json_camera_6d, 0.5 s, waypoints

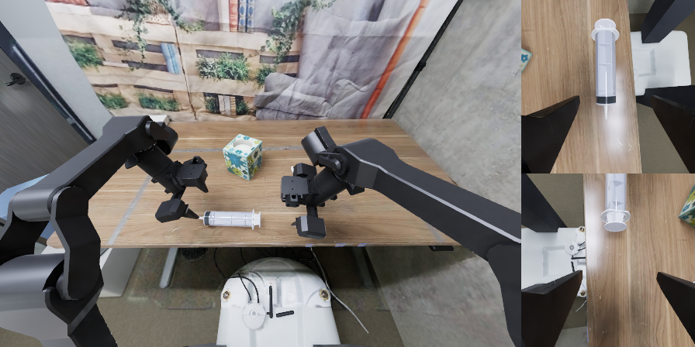R 93 95 486, -34 51 79, 5 -83 56, 86. L -171 81 499, 41 66 63, -6 71 -70, 86. Camera 554, -1 -68 -73
{"right": {"position": [0.093, 0.095, 0.486], "rotation": [-0.939, -0.233, -0.255, 0.054, -0.828, 0.558], "gripper": 0.086}, "left": {"position": [-0.171, 0.081, 0.499], "rotation": [0.908, -0.251, -0.335, -0.062, 0.710, -0.701], "gripper": 0.086}}

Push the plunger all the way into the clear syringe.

{"done": true}
